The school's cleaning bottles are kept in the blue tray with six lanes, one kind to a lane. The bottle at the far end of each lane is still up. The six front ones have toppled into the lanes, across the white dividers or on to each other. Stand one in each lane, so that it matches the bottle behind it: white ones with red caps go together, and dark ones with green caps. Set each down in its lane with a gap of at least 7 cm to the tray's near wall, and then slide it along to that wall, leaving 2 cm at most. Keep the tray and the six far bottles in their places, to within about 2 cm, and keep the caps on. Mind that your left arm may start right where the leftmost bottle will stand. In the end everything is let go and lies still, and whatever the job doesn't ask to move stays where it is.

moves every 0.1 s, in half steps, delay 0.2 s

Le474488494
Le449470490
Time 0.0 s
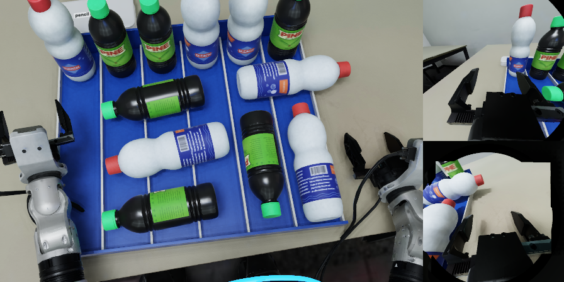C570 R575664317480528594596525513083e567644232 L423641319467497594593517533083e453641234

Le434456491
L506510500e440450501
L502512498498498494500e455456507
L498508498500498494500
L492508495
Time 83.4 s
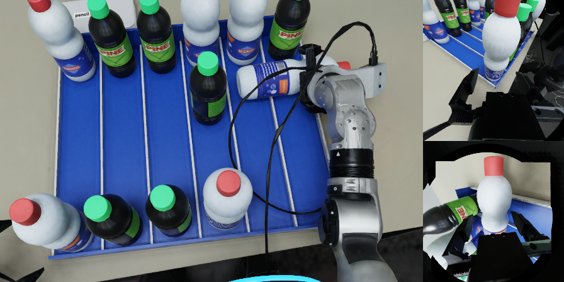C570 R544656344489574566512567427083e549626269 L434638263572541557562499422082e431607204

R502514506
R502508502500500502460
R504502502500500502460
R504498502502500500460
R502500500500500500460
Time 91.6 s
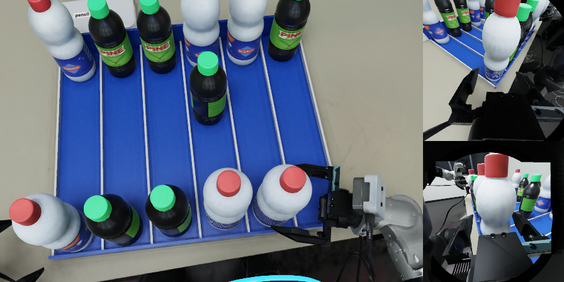C570 R523637281401501516516499599083e580634228 L434638263572541557562499422082e431607204

hold
R516498501
R532498502
R554492500
R566486497
R579480518496502498500
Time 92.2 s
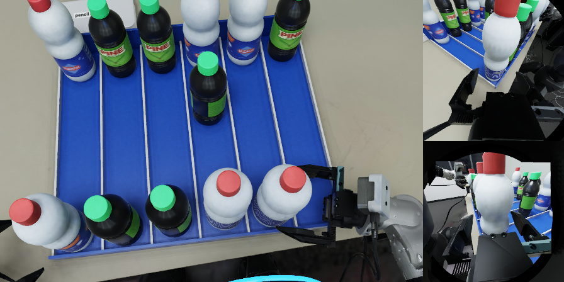C570 R526638281401502515515501599083e581633229 L434638263572541557562499422082e431607204

R587474541490504495500
R564472587481510487500
R537476617471516480500
R489486623470518474500
R459498617470520468500
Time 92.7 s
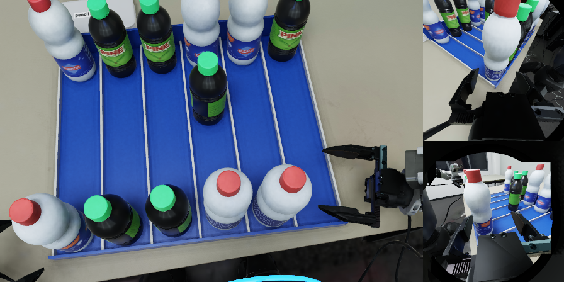C570 R541633290402508517517505598083e583627236 L434638263572541557562499422082e431607204

R426504603481518464500
R409508593487516463500
R402510579497514464500
R402508573503514464500
R421506560506512468500
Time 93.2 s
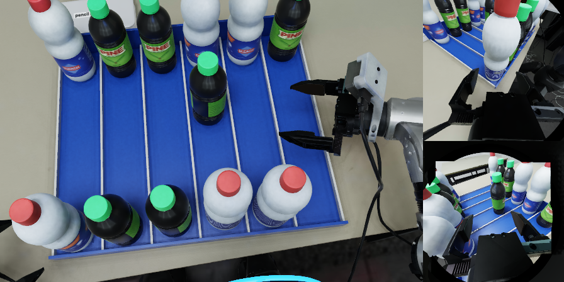C570 R526629315408532524529511595083e575620258 L434638263572541557562499422082e431607204

R438504549508512473500
R472502530505508482500
R489498513503504490500
R501494508
R500488506
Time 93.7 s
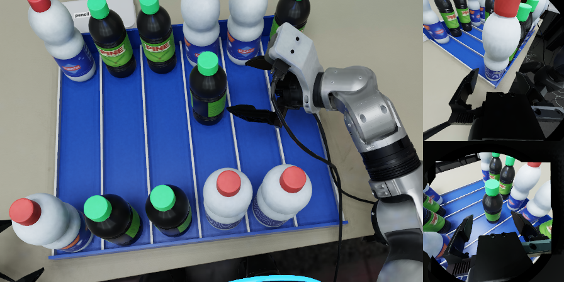C570 R510631324417548530536503593083e563616268 L434638263572541557562499422082e431607204

R500486506
R498486504
R500490504
R500494502
R500496502
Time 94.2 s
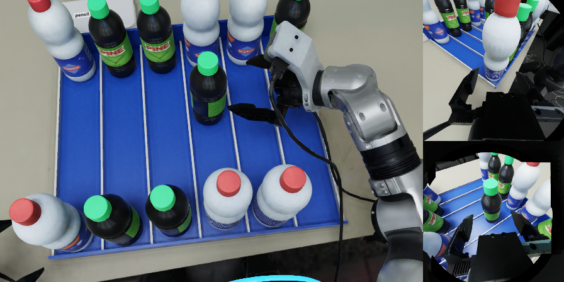C570 R511631325418549531536502593083e563615269 L434638263572541557562499422082e431607204

hold
R500496502
R487506507
R475516512
R458528519
R452534522502502500500
R454534525
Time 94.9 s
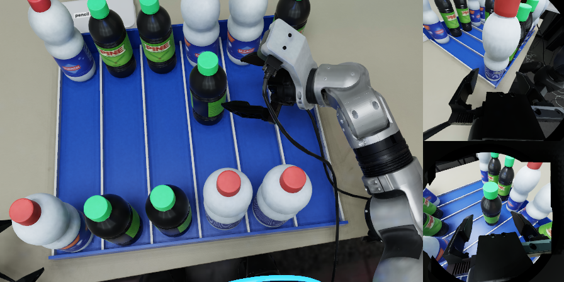C570 R507631326418548531536501593083e560615270 L434638263572541557562499422082e431607204

R458532521
R469526516
R479522512
R485514507
R490510503
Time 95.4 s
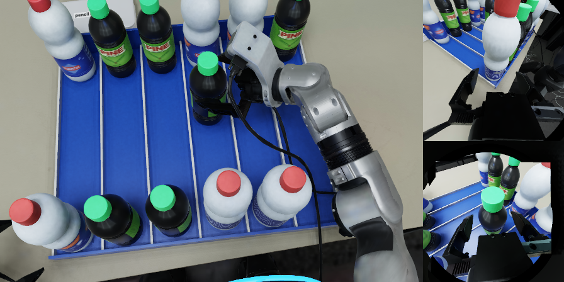C570 R497638331418547532537501593083e551616272 L434638263572541557562499422082e431607204

R496508500500498496460
R496504498500498498460
R496502498500498498460
R496504500500498498460
R498504500500498498460
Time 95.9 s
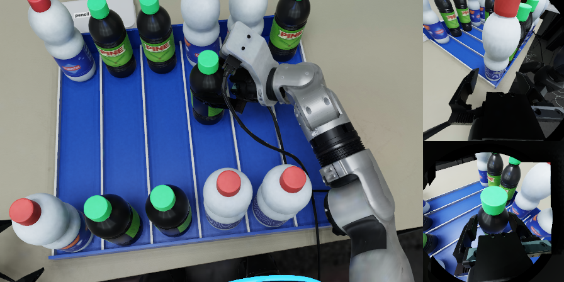C570 R496638331418547532537501593062e548616273 L434638263572541557562499422082e431607204

R498504498500498498460
R505488492
R511474489
R529448482502500502490
R536422475506496506490
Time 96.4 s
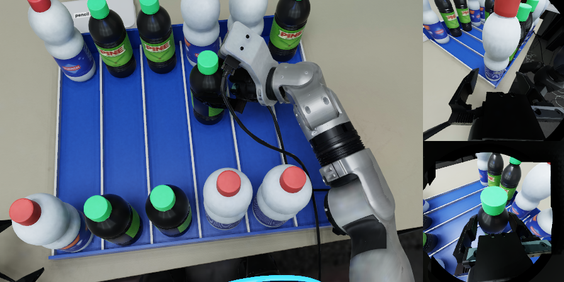C570 R498638331419550532537500593062e551615272 L434638263572541557562499422082e431607204

R573414459507492511490
R597420443505490512490
R606446426503484512490
R602458422503482512490
R604476426505484510490
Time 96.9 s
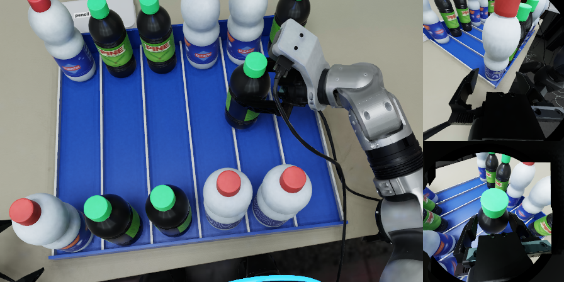C570 R519630322419550531537502593062e567614265 L434638263572541557562499422082e431607204

R603484432510486507490
R582490446510488505490
R563490459512490505490
R532480480512494507490
R516476495510498507490
